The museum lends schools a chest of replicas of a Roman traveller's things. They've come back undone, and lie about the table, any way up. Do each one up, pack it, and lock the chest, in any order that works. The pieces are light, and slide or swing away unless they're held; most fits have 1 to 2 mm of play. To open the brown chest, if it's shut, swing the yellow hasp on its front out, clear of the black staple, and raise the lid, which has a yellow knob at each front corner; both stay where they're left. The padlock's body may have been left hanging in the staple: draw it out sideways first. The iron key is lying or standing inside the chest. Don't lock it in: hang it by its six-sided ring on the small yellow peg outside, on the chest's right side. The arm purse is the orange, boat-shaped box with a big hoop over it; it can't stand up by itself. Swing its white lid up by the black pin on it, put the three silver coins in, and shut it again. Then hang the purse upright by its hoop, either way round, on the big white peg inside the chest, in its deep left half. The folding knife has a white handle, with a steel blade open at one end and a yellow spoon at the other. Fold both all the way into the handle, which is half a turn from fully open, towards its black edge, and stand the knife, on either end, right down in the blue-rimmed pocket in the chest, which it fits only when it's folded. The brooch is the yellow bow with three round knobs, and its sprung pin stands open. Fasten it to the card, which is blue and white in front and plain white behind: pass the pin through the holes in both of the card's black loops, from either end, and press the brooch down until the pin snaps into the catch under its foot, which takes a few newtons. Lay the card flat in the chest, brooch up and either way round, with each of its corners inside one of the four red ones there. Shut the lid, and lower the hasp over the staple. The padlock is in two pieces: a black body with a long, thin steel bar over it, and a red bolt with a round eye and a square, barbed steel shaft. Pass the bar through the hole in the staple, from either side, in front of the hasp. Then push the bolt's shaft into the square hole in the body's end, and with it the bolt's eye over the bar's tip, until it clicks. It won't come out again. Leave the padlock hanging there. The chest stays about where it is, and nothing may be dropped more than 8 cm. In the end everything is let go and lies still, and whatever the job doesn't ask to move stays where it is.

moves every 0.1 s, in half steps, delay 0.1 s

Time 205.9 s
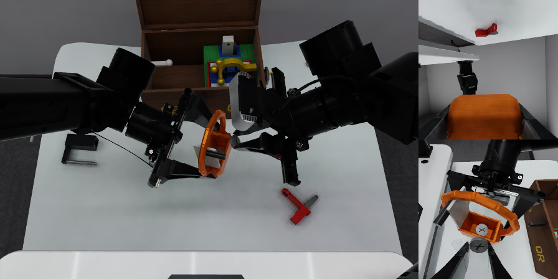C565 R508624305425567497496499600021 L505636305589537473531495595072

R464518507
R481514507503502501514
R493508505502502499511
R497498503502502499507
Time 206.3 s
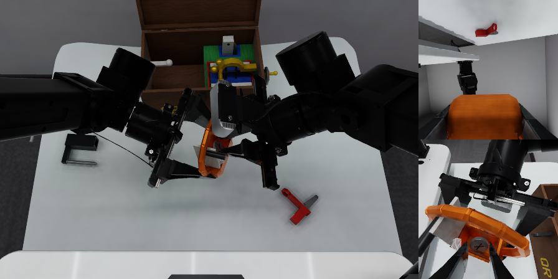C565 R504628305426567498496499600031 L505636305589537473531495595072

R496498501
R511484502
R526470501
R534458500
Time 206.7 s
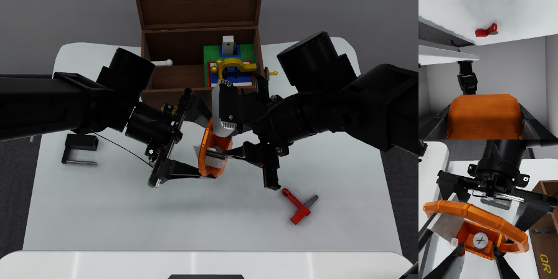C565 R507627306427568500499499600031 L505636305589537473531495595072

R533456496502496506500
R518472496500494504500
R503484497500494504500
R495490498501496504500
